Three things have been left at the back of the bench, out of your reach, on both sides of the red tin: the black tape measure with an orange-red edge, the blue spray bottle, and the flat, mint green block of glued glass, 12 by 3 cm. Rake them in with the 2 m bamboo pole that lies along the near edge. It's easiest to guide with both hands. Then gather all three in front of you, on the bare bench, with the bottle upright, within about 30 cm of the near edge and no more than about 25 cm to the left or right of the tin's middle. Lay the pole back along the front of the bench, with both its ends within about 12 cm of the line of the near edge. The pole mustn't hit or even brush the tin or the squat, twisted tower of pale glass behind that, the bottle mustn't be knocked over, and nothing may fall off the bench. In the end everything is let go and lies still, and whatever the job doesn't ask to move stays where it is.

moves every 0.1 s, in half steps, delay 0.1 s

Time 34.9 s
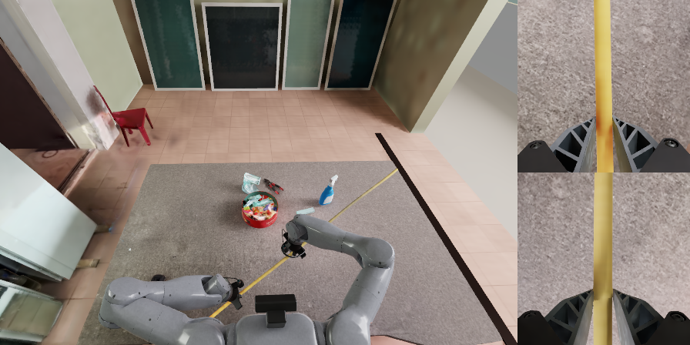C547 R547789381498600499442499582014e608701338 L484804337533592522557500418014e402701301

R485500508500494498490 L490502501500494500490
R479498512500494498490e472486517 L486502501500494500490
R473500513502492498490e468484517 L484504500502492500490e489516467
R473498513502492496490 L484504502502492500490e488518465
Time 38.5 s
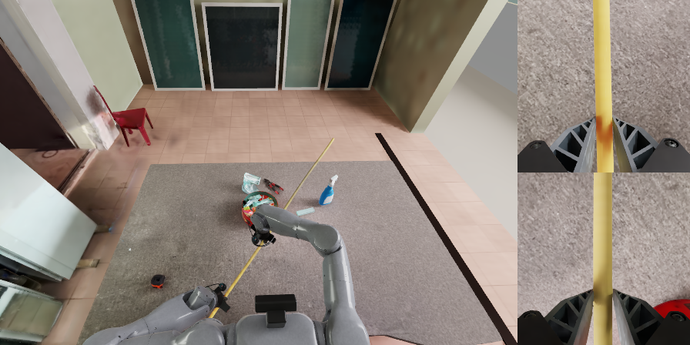C547 R512791397502600503420500560014e569701352 L467810335527590534580500439014e398713269

R494502503e486490499 L492502503500496500490
L494500503
R496500502 L494500503
R494500503502498498490 L492500505
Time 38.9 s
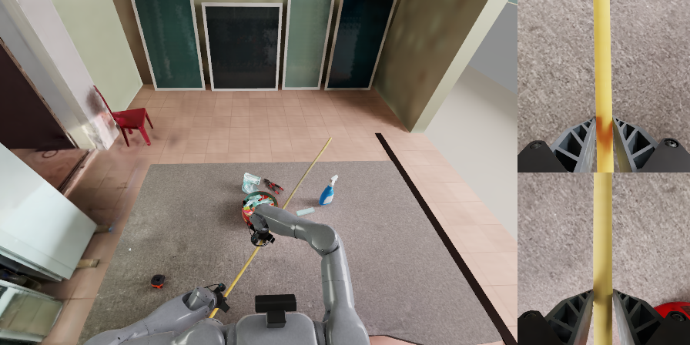C547 R510792398501600503419499558015e567700352 L466811335526590535580499441014e398713268

R494502503 L492502503502496502490
R496502502 L494502503
hold
hold
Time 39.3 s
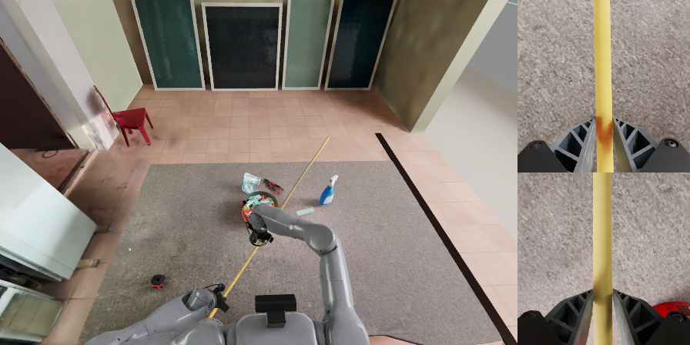C547 R509791398501600503419499558015e565701352 L465811336525590536581500442014e398713268

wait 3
R502508498498498500490 L496502500
R500512496 L496506496
R497520494496500500490 L493510493496500502490
R497526490496500502490 L493514491494500503490
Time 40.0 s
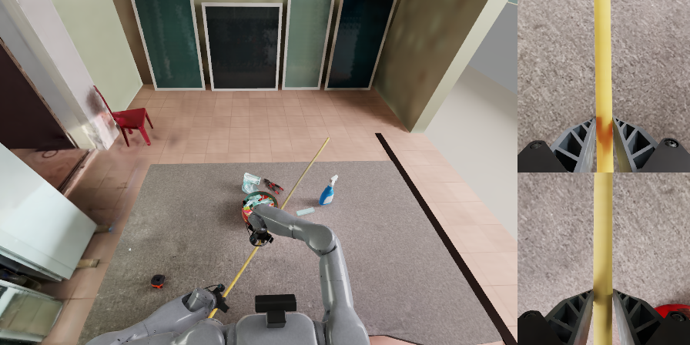C547 R509793398501600502418499557014e565701352 L465811335525590536582500442014e398713267

R497528490 L491514491
R497528490496500502490 L493514489496500502490
R497528490494500503490 L495514488494500503490
R497530490 L493514489494500505490
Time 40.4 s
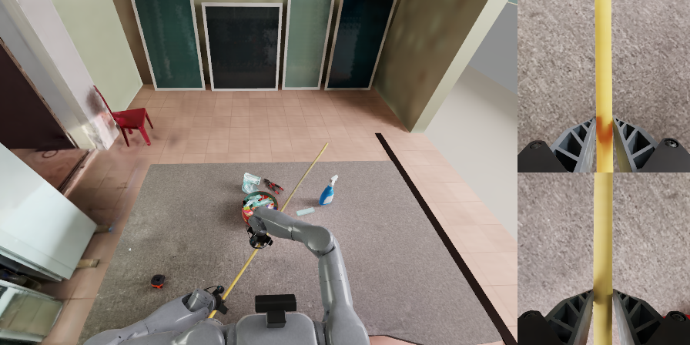C547 R508799396499600499418499557014e564705352 L464814333524592532582499442014e398713269

R495530490496500502490 L491516489
R497522492 L493512491496502502490
R497522492496500502490 L493512491
R495526490494500503490 L493514491496500504490
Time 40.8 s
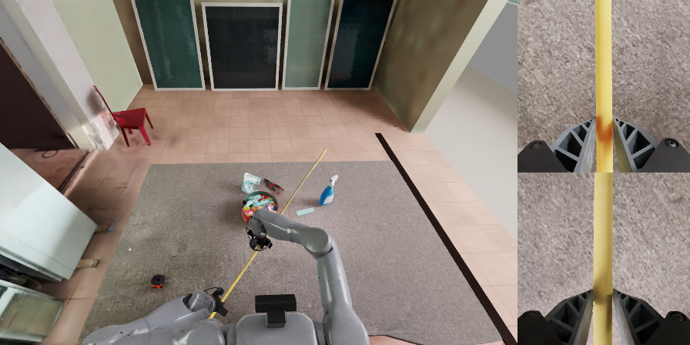C547 R507803395497600498418499557014e564708352 L462817331522593531582500442014e398712272

R495530488494500503490 L495516488494500505490e499492526
R495530488 L493516487494502505490
R495524490496500502490 L493512491
R495524490494500503490 L495512490496500502490
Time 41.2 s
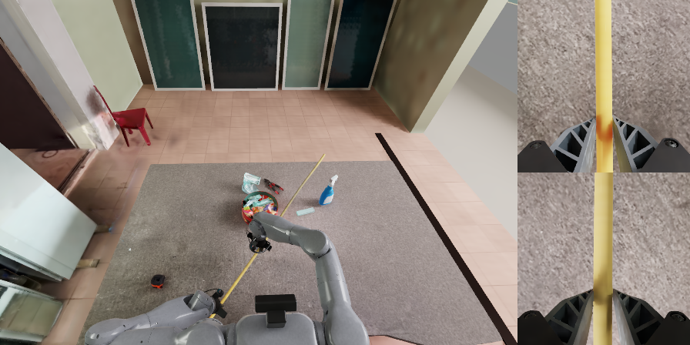C547 R506809393496600495418500557014e562712352 L461819329520594528582500442014e398711276

R495528490 L493514491
R495530488496500502490 L491516489496502502490
R495530488494500505490 L493516489494502503490
R497526490 L495512490494500503490
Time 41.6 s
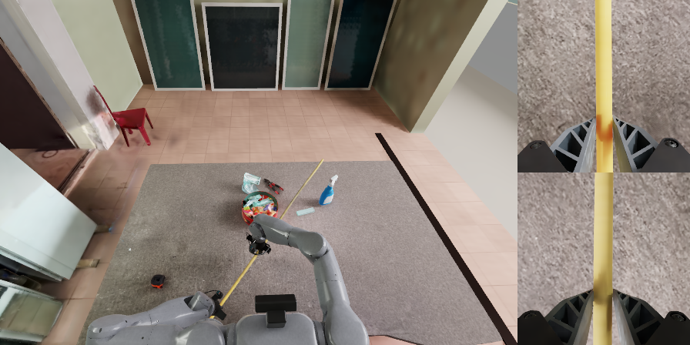C547 R505814392494599492418499557014e561715351 L460822328519595526582500442014e398710279

R495526490496500502490 L495512488496500504490
R493526489496500502490 L495514488496500504490
R495528488494500503490 L493516487494502503490e501504514
R495530488494500503490 L493516489494502503490e501506508
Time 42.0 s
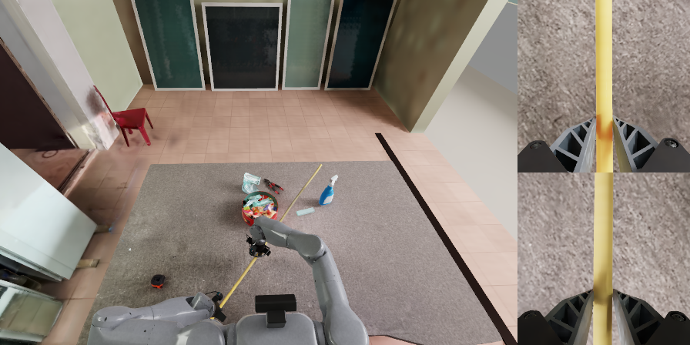C547 R504820390492599489418499557014e560720351 L459825325516596522582500442014e398709285

R495526488 L493514489
R495526488496500502490 L495514488496500504490
R495526490 L495514490
R495530490496500502490 L495516490496502502490
